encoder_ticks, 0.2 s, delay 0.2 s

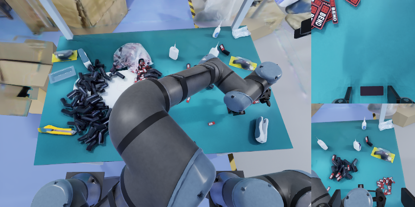R joints -82 -60 -105 -77 86 5, 395 -395 462, 49 1 -87, 3 -100 1, 88. L joints -141 -137 -70 -62 90 34, 375 -375 14, -1 -1 -100, -100 -8 1, 54. Camera 82 -2 761, 39 0 -92, -1 -100 0
1117,1371,859,1168,3031,2110,88,445,486,1248,1339,3070,2441,54

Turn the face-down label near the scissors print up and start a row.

1117,1371,859,1168,3031,2110,88,445,483,1246,1342,3070,2440,54
